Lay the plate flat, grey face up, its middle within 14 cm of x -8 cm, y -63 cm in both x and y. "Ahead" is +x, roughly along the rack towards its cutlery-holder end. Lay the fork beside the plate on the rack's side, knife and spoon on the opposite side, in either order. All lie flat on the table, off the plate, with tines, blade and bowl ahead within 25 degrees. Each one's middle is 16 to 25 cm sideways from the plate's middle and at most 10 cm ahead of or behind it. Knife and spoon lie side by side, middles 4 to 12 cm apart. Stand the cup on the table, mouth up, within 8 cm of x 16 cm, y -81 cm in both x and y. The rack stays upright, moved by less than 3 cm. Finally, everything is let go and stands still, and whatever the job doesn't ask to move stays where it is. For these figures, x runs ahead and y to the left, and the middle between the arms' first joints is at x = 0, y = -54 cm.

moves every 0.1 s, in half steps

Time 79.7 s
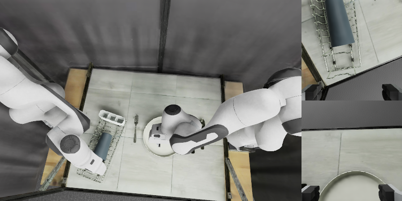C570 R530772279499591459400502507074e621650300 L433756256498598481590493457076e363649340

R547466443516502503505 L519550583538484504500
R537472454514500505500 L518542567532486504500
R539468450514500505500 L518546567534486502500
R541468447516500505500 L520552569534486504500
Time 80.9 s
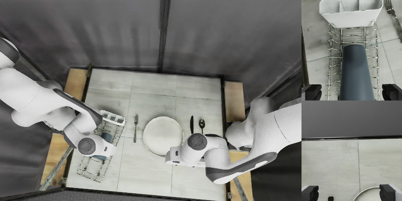C570 R550760255499597476400501508075e646647295 L438777284493598518594512469076e372647326

R535472456510500501500 L520530529518492499500
R534474458510498501500 L522526525516492499500
R526478464510498501500 L521522521514492497500
R520482469508498502500 L521516513512494497500
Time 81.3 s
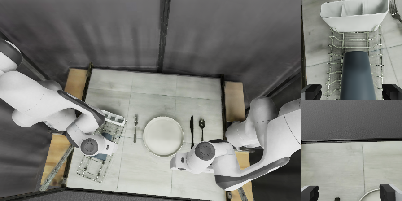C570 R555756250499598480400501508075e652647294 L439781287492597522595514472076e375647324

R516484473506500502500 L518510507510496497500
R513488477 L518506503508496498500
R511488479506498500500 L516504503508496498500
R511488479 L516504503508496496500
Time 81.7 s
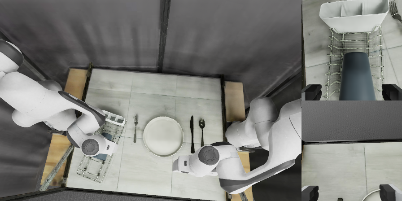C570 R557755247499598482400501508075e655648294 L439781288492597523595514472076e376647323

R511488477 L516504503508496496500
R509488475 L514504503506496498500
R505490480 L510504501
R501492484 L504502502
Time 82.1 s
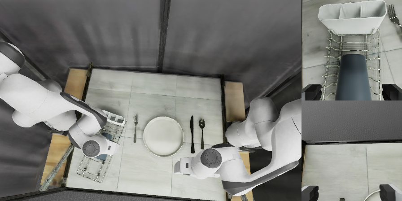C570 R559754246499598483400501508075e656648294 L441782288493597525596514474076e377647322

R499494486
R497494488
R497494488 L498496502
R496494492 L498496502
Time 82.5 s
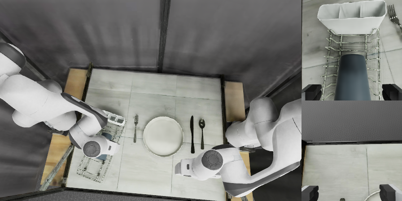C570 R560754245499599483400500507075e656648294 L441782288493596525596514474076e378647321

R494496494 L498496502
R494498498 L498496502
R494500500 L498496502
R496502502 L498496502
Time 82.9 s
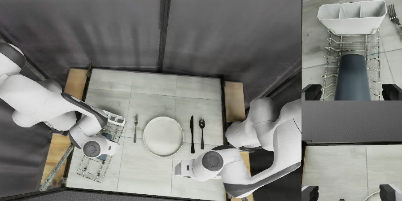C570 R559753244499599483400500507075e657648294 L441782288493596525596514474076e378647321

R496502502 L498496502
L498496500
hold
hold
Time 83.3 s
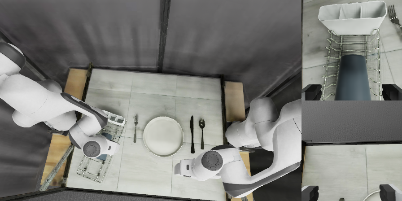C570 R559753245499599484400500508075e656648294 L441782288493596526596514474076e378647321

hold
hold
hold
hold
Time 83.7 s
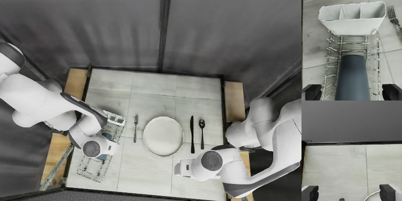C570 R559753244499599484400500507075e656648294 L441781288493596526596514474076e378647321

hold
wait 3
L498522504
L498542508
L499562512
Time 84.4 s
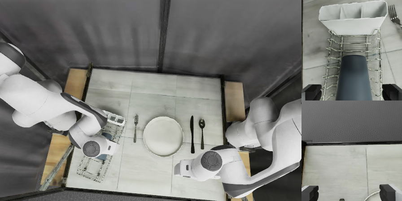C570 R559753244499599483400501507075e656648294 L441782288493596526595514474076e378647321

L501580514
L503588516
L505590518
L505586516
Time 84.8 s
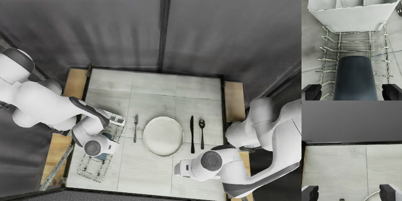C570 R559753244499599483400501507075e656648294 L440793291493596526595514473076e387648316

L505580516
L507558510
L508540504
L512524499
